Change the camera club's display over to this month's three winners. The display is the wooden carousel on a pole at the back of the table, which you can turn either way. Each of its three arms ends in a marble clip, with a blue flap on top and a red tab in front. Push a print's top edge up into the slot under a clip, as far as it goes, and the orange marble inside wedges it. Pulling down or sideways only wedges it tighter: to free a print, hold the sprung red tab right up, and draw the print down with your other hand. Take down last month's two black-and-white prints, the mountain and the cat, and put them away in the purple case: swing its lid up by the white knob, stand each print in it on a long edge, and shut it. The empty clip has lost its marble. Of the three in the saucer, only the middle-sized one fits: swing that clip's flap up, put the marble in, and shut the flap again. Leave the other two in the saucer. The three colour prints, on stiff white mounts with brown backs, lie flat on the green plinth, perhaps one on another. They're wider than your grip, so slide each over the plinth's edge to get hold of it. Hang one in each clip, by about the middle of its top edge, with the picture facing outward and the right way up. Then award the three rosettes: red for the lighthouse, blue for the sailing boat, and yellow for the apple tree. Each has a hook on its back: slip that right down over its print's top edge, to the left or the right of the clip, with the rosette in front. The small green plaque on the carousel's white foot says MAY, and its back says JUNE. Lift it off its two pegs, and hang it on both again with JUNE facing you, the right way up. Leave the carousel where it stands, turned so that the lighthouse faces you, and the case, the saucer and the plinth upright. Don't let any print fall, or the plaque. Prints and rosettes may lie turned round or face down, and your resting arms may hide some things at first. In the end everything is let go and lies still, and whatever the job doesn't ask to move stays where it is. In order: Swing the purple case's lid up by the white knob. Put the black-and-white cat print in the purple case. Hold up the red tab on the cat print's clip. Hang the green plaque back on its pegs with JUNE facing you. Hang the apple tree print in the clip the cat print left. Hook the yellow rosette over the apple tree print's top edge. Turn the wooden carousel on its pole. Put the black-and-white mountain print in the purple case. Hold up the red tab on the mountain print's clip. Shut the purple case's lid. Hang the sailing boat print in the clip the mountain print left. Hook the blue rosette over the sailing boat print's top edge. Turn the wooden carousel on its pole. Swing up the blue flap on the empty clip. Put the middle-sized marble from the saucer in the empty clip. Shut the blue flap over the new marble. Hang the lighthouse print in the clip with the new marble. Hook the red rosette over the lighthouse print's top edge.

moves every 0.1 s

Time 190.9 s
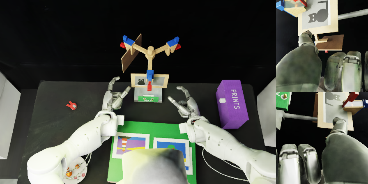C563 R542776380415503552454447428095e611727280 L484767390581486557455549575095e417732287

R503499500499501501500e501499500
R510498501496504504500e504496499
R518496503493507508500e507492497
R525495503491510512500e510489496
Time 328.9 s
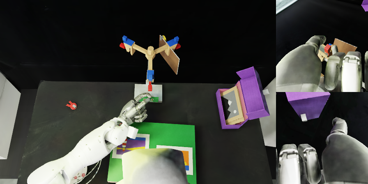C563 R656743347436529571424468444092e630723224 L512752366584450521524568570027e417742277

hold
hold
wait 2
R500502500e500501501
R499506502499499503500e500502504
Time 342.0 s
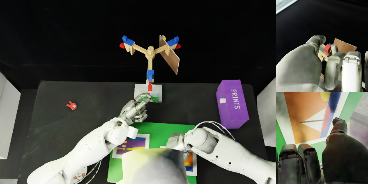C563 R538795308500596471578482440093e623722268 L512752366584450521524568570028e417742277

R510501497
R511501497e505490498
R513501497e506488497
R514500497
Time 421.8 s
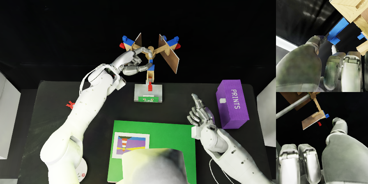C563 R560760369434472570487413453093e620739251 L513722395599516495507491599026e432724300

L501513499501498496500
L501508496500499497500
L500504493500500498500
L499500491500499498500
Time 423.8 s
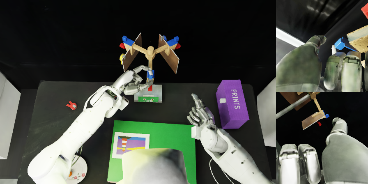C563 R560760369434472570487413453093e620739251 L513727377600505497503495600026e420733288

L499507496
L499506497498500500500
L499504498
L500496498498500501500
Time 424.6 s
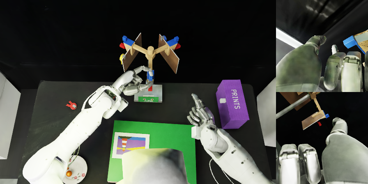C563 R560760369434472570487413453093e620739251 L513723375600507496503503600026e416732287

L499498501
hold
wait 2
L471514510497496497500e492505490
L405544524491485490500e476512467
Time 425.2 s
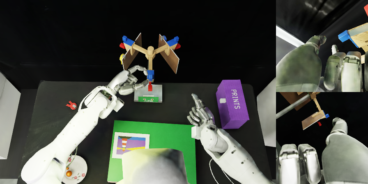C563 R560760369434473570487413453093e620739251 L501728378600502502497507600026e414732283

L355564524489477488500e465511451
L379551510492481493500e473504460
L449520500497492498500e489500483
L492503499
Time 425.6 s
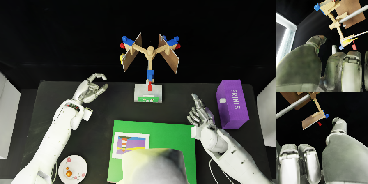C563 R560760369434473570487413453093e620739251 L464744383597495523478517596026e405735271

hold
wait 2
L511505498498503496500e505505502
L538516492492509486500e519517507
L570524482486516475500e535530511
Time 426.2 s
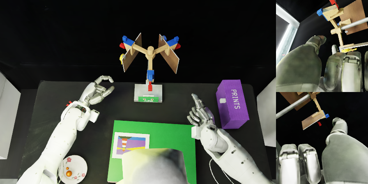C563 R560760369434473570487413453093e620739251 L475749380597482515491528596027e411740272

L589523473483521469500e547536511
L590515468483522468500e552533509
L574505471486518472500e547526505
L546500480492511482500e531515502
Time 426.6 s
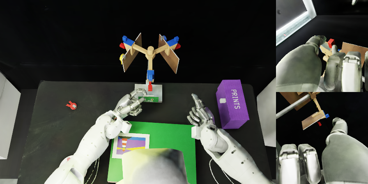C563 R560760369434473570487413453093e620739251 L508754368583444497532543584027e429752276

L518500492497504493500e512505501
L503500499
hold
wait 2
L500498506498499499500
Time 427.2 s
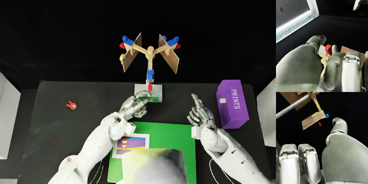C563 R560760369434473570487413453093e620739251 L511754368580440497536544582027e432753276

L501496511496498497500
L501496512496498497500
L501497510496499498500
L501492505497499499500
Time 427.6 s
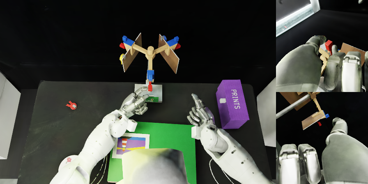C563 R560760369434473570487413453093e620739251 L511752372578438502535547581027e433753277

L501487501
L499490500498499500500
L499492500
L500494499
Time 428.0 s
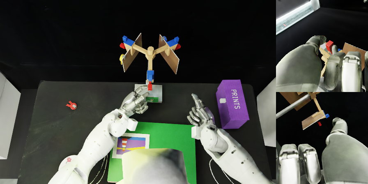C563 R560760369434472570487413453093e620739251 L511749372578438505535549580027e432753276

L500502499
L500505499
L500506499
L500505499
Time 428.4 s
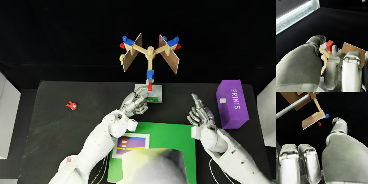C563 R560760369434472570487413453093e620739251 L511750372578438505534549580027e432753276

L500505499
L501503499
L501502498501500501500
L500502497
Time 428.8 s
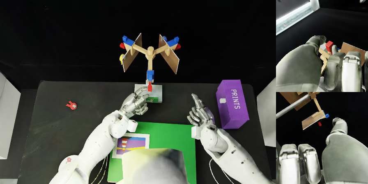C563 R560760369434473570487413453093e620739251 L511751371578438504534549580027e433753276

L500503497
L500503497
L500502497501500501500
L500502497
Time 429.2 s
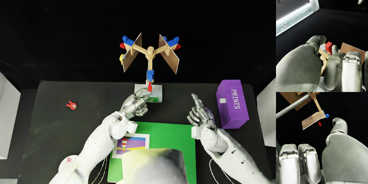C563 R560760369434472570487413453093e620739251 L511752370579438504534548581027e432753275

L500503497
L500503497500501501500
L500502497
L500502497501500501500
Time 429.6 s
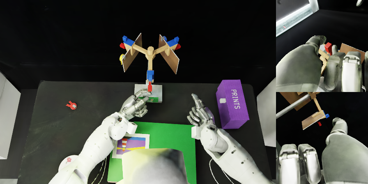C563 R560760369434472570487413453093e620739251 L511753369579439503534548581027e431753275

L500503497
L500502498
hold
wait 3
L506501486505509511500e487491505
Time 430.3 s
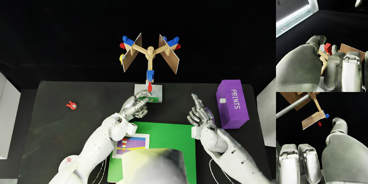C563 R560760369434473570487413453093e620739251 L511754368580439503534548581027e431754274

L511514453515529533500e463470513
L493539432517539548500e449454514
L475542447511528540500e459460506
L482520480504511517500e483482501
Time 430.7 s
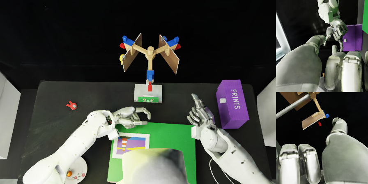C563 R560760369434473570487413453093e620739251 L509766345589494455541554574027e414738279

L496504497500502503500
hold
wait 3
L505501495501503502500e500498502
L516503480505510509500e500493507
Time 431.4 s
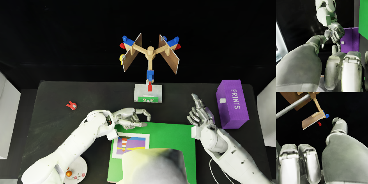C563 R560760369434473570487413453093e620739251 L511768342587500450542555573027e413736280

L526508462511519519500e500485513
L526515449517524526500e499478518
L516521445522527531500e499472519
L500527448526528534500e499468519
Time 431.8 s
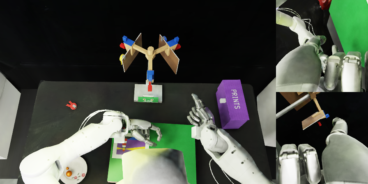C563 R560760369434473570487413453093e620739251 L519776320553548430546553571027e413727287

L485528458529526533500e498465517
L474524471531523530500e498465514
L470517482530520526500e498467510
L472509492526516520500e498471507
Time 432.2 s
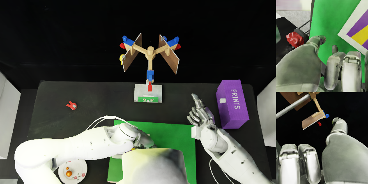C563 R560760369434473570487413453093e620739251 L510785308506586449550542576027e413714292

L477503498520512514500e498478504
L486500500512507508500e499487502
L495499501505503503500e500495501
hold
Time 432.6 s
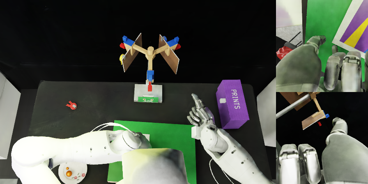C563 R560760369434473570487413453093e620739251 L504786308489594467554533577027e412708293

hold
hold
hold
L500500499500500500540
L499501498500499500540
